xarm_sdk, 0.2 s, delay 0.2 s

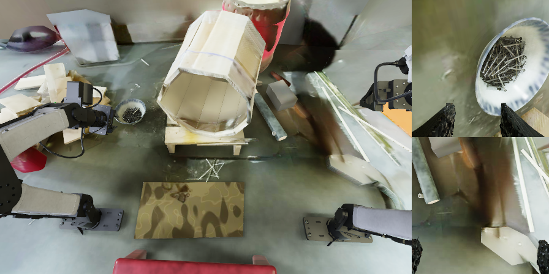R 276 -436 320, 48 2 -88, 1 -100 -2, 94. L 345 387 98, 49 -11 -86, 85 -17 51, 38. Camera -85 4 732, 51 4 -86, 4 -100 -2
right.set_servo_cartesian([276.2, -436.2, 319.6, -178.9, -28.7, -0.1])
right.set_gripper_position(850)
left.set_servo_cartesian([345.2, 386.6, 97.8, 149.6, 0.5, 78.3])
left.set_gripper_position(346)

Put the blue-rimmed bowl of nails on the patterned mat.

left.set_servo_cartesian([359.6, 381.0, 70.5, 149.6, 0.6, 78.3])
left.set_gripper_position(342)
